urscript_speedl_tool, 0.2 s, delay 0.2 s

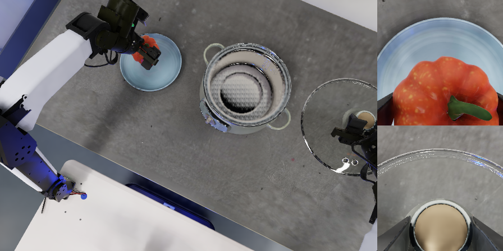R 385 560 109, 21 67 71, 96 0 -28, 45. L -127 678 343, 27 91 31, 75 0 -66, 73. Camera 796, 0 98 17, 100 0 0

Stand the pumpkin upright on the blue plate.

speedl(in_tool([0.050, -0.271, 0.064, 0.22, -0.01, -0.25]), a=5) # right
rq_move(255) # right
speedl(in_tool([-0.039, 0.001, 0.080, 0.00, 0.02, 0.00]), a=5) # left
rq_move(158) # left
